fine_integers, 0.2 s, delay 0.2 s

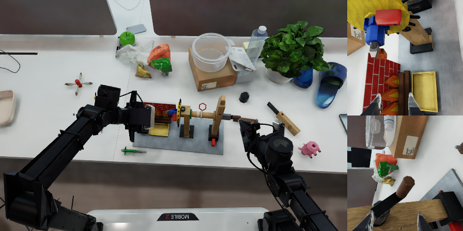R 308 -221 168, 89 30 -36, -28 -26 -92, 41. L 359 91 164, 28 -69 -67, -88 9 -46, 27. Camera -20 -14 863, 48 3 -88, -2 -100 -4
30820,-22142,16839,-17571,10610,-9180,4098,35923,9136,16352,16166,-21490,11655,2652

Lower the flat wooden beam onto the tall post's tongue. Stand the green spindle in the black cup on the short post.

32270,-25434,15371,-20941,8859,-10427,4224,33825,11074,14118,18111,-21906,9392,2800
